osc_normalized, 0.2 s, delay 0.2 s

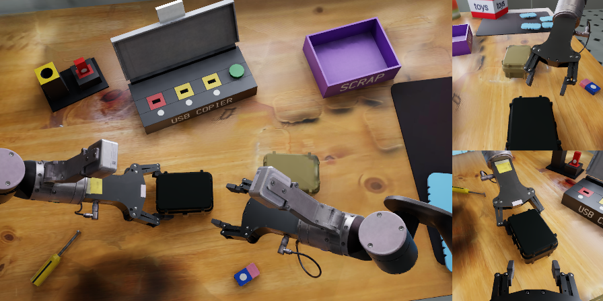R 322 -2 49, 37 78 -50, 90 -43 0, 55. L 354 106 18, -1 -84 -54, -100 1 0, 62. Camera 125 14 812, 36 -2 -93, -5 -100 0

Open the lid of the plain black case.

[0.039, 0.075, -0.042, 0.000, 0.000, 0.000, -0.57, 0.000, 0.000, 0.000, 0.000, 0.000, 0.000, -0.34]
